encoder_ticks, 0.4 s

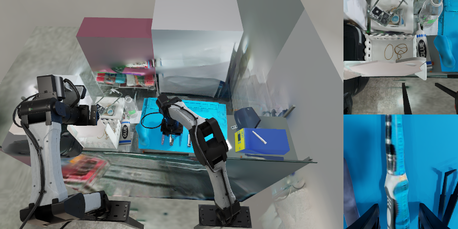R joints 33 128 99 -63 -1 36, 354 -20 19, -2 0 -100, -5 -100 0, 39. L joints 13 77 99 -85 6 10, 272 295 309, 48 1 -88, 2 -100 1, 97. Camera -99 -42 938, 53 3 -85, 4 -100 -1
2420,3503,3180,1337,2042,2454,39,2199,2919,3174,1086,2118,2166,97

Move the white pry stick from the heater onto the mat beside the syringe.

2419,3487,3220,1314,2043,2449,40,2199,2919,3174,1086,2118,2166,98
